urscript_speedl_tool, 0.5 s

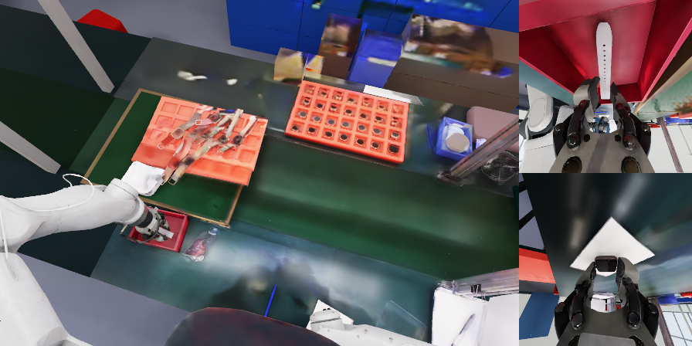R 221 994 -43, 24 97 5, -18 0 98, 36. L -324 968 240, 26 96 -12, 43 0 90, 16. Camera 1010, 0 90 43, 100 0 0

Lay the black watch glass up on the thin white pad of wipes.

speedl(in_tool([-0.001, 0.000, -0.004, 0.00, 0.00, 0.00]), a=5) # right
rq_move(255) # right
speedl(in_tool([-0.001, -0.001, 0.000, 0.00, 0.00, 0.00]), a=5) # left
rq_move(255) # left
